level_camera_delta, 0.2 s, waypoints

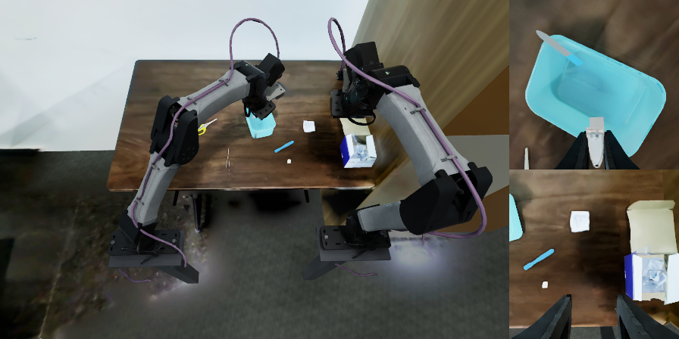R 247 613 509, 0 88 47, 100 0 0, 30. L 24 746 615, 10 93 35, 66 20 -73, 9. Camera 867, 1 89 46, 100 -1 0

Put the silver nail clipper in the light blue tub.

R500500500500500500501 L506521515504500502495
